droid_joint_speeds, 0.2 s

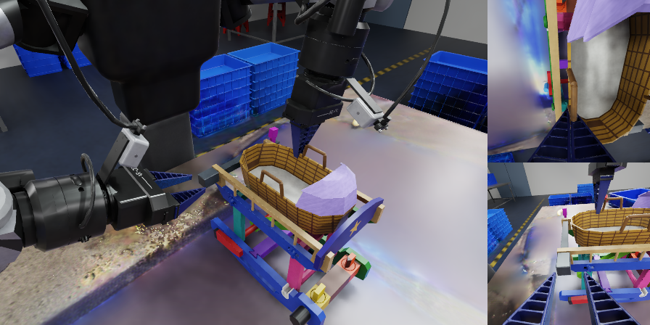R joints -57 -75 68 -80 11 -68 -19, 369 -141 214, -3 97 -24, 100 2 -4, 40. L joints -101 43 -70 -68 104 88 37, 443 43 235, 0 -17 -98, 3 -98 17, 3. Camera 720 -321 550, -61 51 -60, 64 77 0

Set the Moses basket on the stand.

[0.00, 0.00, 0.00, 0.00, 0.00, 0.00, 0.00, 0.61, -0.02, 0.02, -0.10, -0.02, 0.05, -0.08, 0.01, 1.00]
